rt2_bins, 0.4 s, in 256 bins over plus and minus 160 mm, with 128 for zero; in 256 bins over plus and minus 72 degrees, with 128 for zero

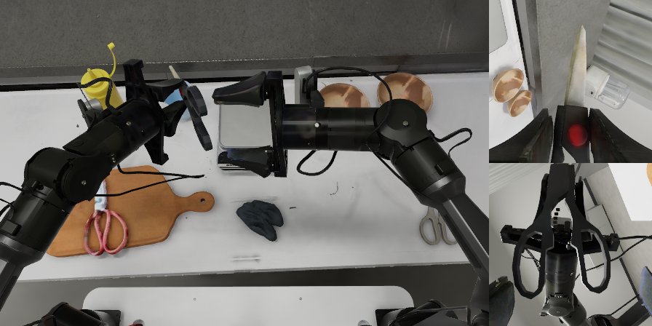R 257 26 377, 11 98 -16, -44 -10 -89, 98. L 336 104 343, 77 -49 -42, 52 9 85, 27. Camera -3 -4 863, 39 1 -92, -1 -100 -1

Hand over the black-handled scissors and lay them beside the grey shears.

0 131 129 128 128 129 127 1 128 128 128 128 128 128 255
